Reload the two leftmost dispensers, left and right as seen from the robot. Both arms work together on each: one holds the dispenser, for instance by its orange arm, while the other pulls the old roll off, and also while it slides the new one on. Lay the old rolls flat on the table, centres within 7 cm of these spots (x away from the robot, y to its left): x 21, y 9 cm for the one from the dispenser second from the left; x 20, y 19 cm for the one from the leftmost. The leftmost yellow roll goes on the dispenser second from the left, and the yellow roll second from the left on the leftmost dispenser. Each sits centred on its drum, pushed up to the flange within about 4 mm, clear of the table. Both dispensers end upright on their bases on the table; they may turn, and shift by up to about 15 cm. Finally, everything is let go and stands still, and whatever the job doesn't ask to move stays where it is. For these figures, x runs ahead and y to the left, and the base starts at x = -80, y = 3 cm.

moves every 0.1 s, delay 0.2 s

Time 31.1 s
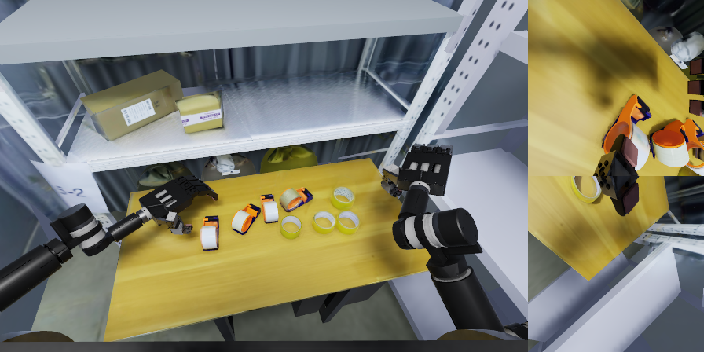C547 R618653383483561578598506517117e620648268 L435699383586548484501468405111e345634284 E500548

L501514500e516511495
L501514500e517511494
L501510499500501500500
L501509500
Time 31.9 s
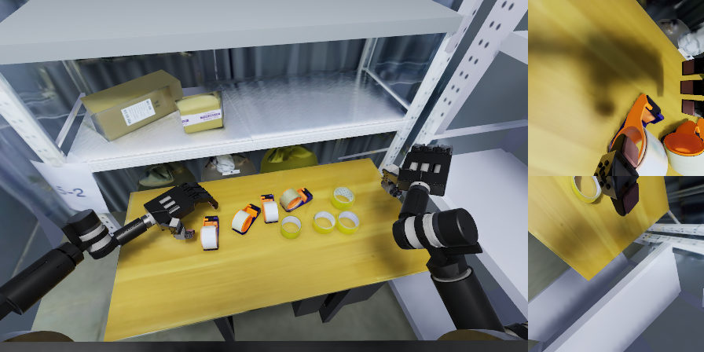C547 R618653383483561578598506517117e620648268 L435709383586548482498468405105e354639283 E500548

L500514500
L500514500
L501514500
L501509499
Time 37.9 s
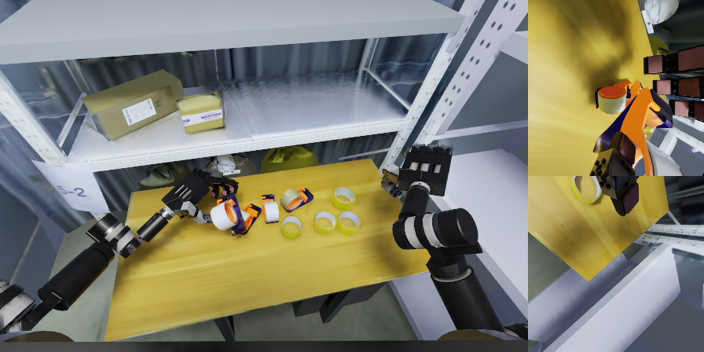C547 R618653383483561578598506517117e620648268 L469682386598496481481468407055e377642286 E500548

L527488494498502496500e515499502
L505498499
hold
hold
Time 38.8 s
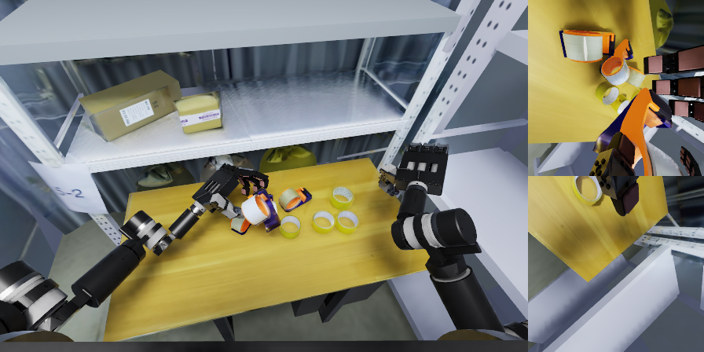C547 R612652386478559577597506523117e620648270 L491673383596482479474464410055e390641288 E500548

R355491500505456504500e509490525
R353499476503454504500e510488527
R367507455500457503500e511486527
R395514444498463502500e509487524
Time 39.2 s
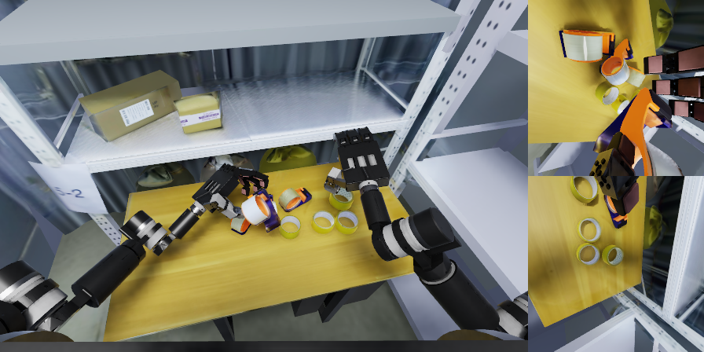C547 R556648389434551555567508574117e623645278 L491673383596482479474464410055e390641288 E500548

R427515448497472502500e508489518
R461511466497484500500e505493511
R487504487499494500500e502497504
R498501498
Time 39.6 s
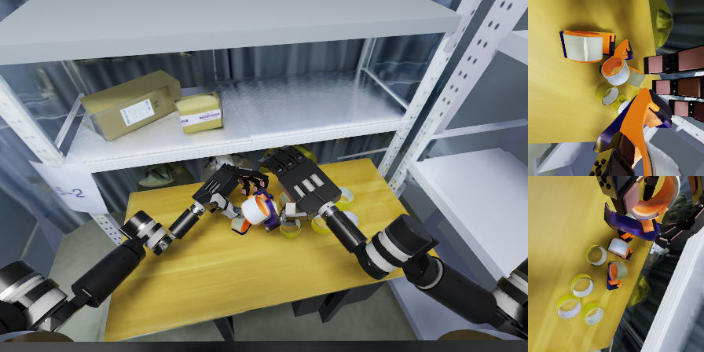C547 R515654367414549513522513597117e627640287 L491673383596482479474464410055e390641288 E500548

hold
hold
hold
R495504499500499499475
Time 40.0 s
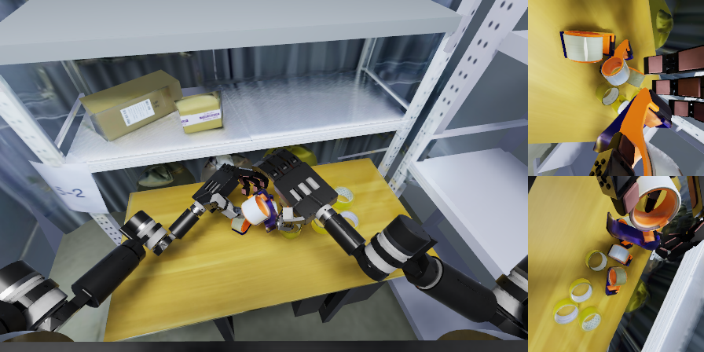C547 R514654366413548512521513597117e627639288 L491673383596482479474464410055e390641288 E500548

R490508499500498498475
R489509498499498498500
R493506499e492506493
R492505499e489509488
R489508497
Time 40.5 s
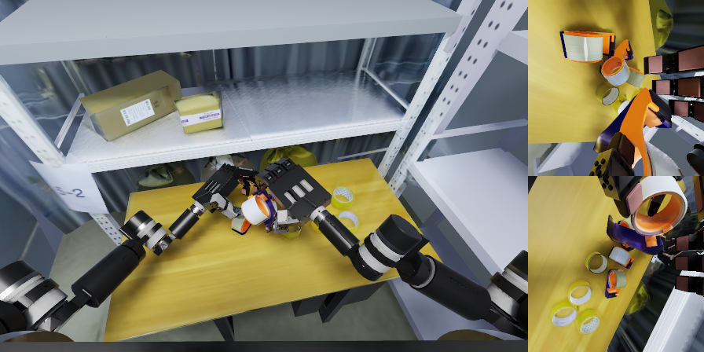C547 R511657366414551510519513597093e625639288 L491673383596482479474464410055e390641288 E500548

R488508497
R491506498
R492505500
R491505502e488506492
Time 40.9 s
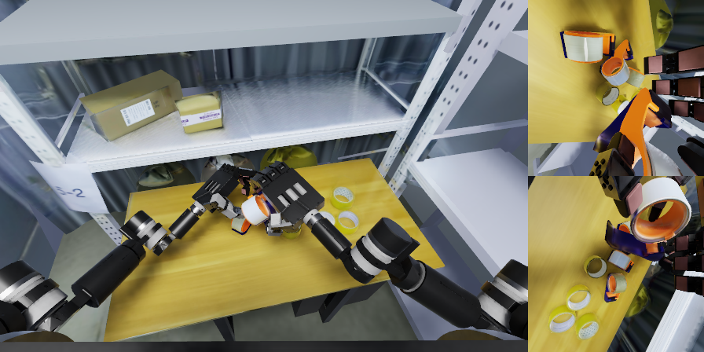C547 R507660365414551510519513597093e620642285 L491673383596482479474464410055e390641288 E500548

R493502503e489505493
R495500504
R498500503500500500490
R499500501500500500490
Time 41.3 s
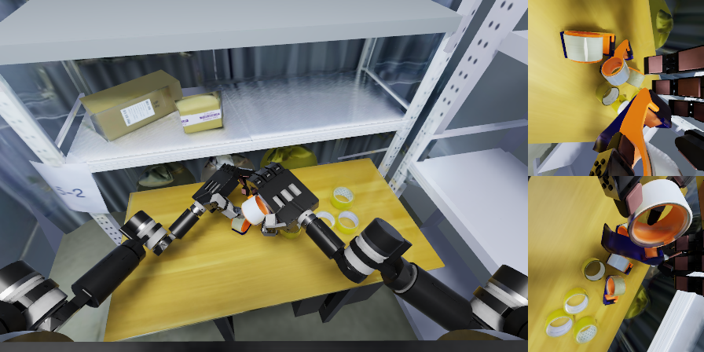C547 R504661366414551510519513597093e616644283 L491673383596482479474464410055e390641288 E500548

hold
hold
hold
hold
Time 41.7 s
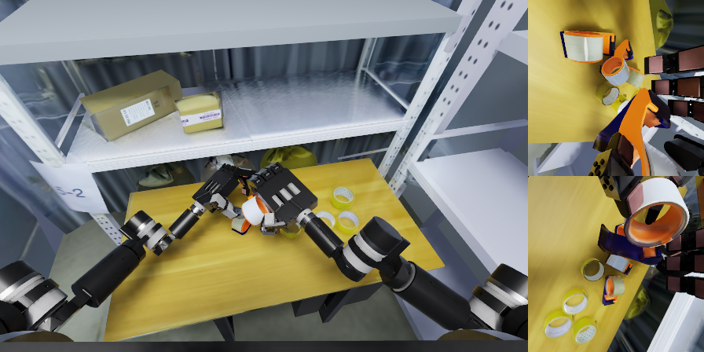C547 R504661367414551510519513597082e616644283 L491673383596482479474464410055e390641288 E500548

hold
R500500500500500500492
R500500500500500500492
hold
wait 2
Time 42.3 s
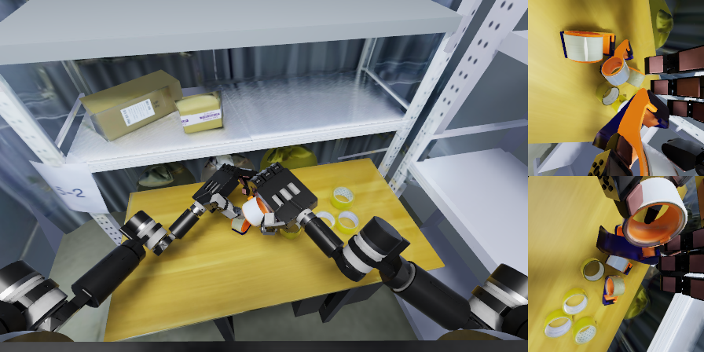C547 R504661367414551510519513597074e615644283 L491673383596482479474464410055e390641288 E500548

hold
hold
R500500500500500500493
R500500500500500500493
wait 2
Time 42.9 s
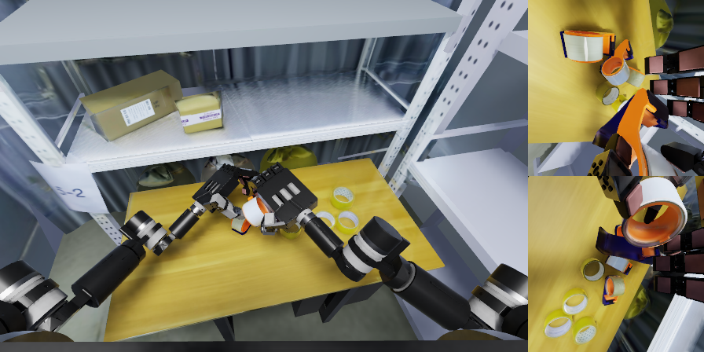C547 R504661367414551510519513597067e615644283 L491673383596482479474464410055e390641288 E500548

hold
hold
R508495501
R515489503
R516490504500500503500
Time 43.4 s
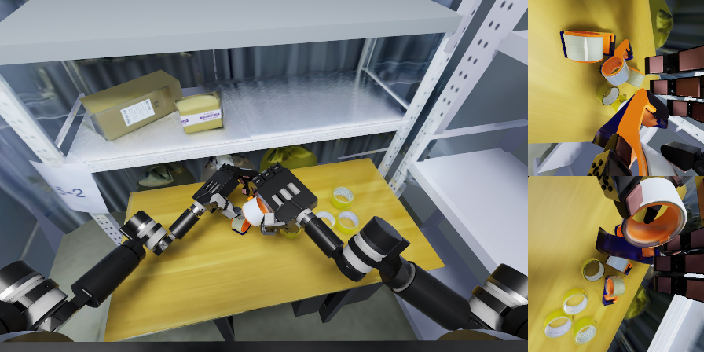C547 R504661367414551510519513597066e616643283 L492673383596482479474464410055e390641288 E500548

R514493503500501506500
R514496503500501506500
R511497502499501505500
R510500501499502507500
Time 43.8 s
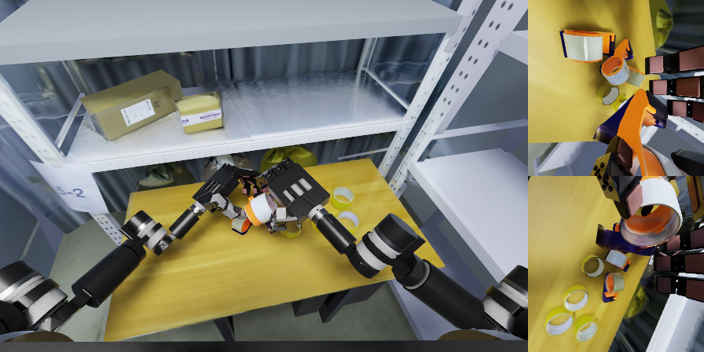C547 R510657368412546510519515597066e622643282 L492673383596482479474464410055e390641288 E500548

R508502500499502510500
R509504500499502511500
R509504501499502511500
R508506500499502507500
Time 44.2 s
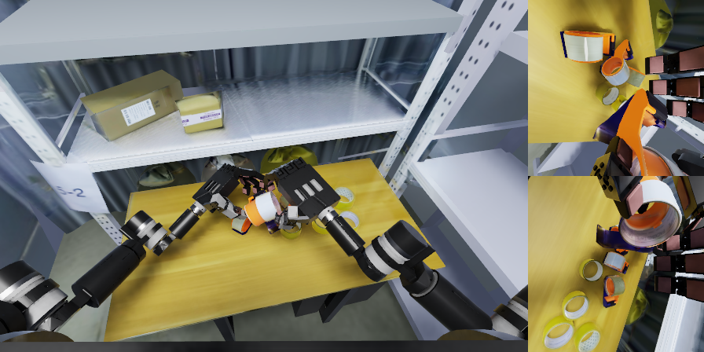C547 R514656368407534512518518597066e623647273 L492673383596482479474464410055e390641288 E500548

R506506499499501503500
R505506499
R506507500
R509500501
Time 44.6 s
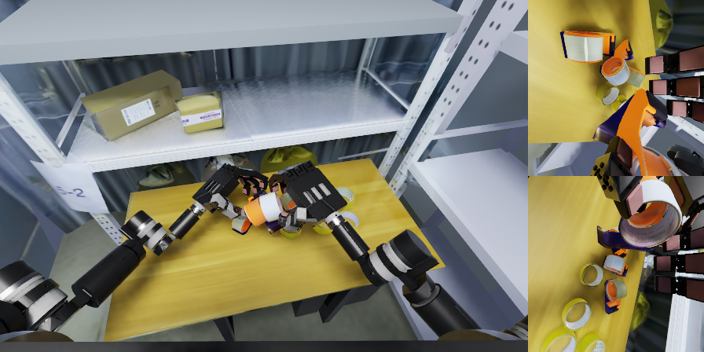C547 R517658368404525513518521596066e621650264 L492673383596482479474464410055e390641288 E500548

R511493502
R516483505500500498500
R521476507501499496500
R525470508502498493500
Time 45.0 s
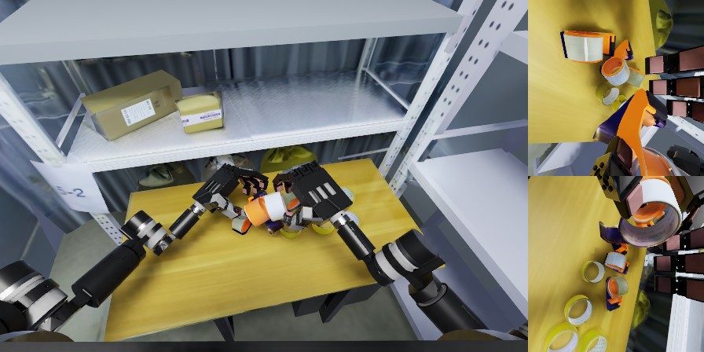C547 R521657369404526513519521596066e626649266 L492673383596482479474464410055e390641288 E500548

R527467509501499491500
R525464510501499490500
R523464509502498491500
R513479506502499495500
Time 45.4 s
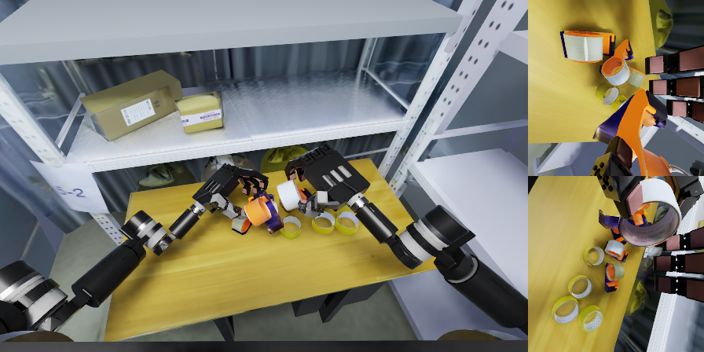C547 R531644372407536511519519596066e642638282 L492673383596482479474464410055e390641288 E500548

R504494503
hold
hold
hold
